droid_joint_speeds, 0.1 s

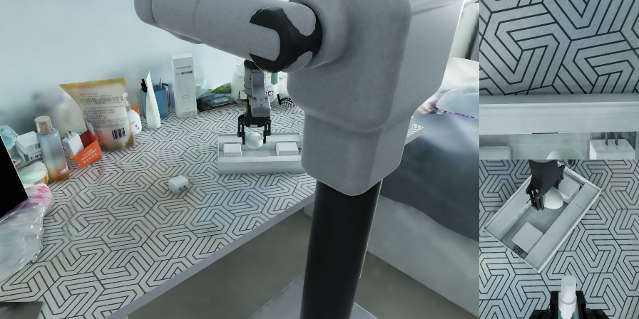R joints 82 85 -85 -100 36 14 76, 360 -280 234, 4 56 -83, 100 -6 0, 16. L joints -91 0 117 -82 22 -43 -53, 338 -66 65, 1 -1 -100, 63 78 0, 51. Camera -370 643 613, 63 -58 -52, -68 -74 0

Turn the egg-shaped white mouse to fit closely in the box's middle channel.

[0.00, 0.00, 0.00, 0.00, 0.00, 0.00, 0.00, 0.98, 0.00, -0.01, 0.00, 0.02, -0.04, 0.02, -0.03, 0.48]
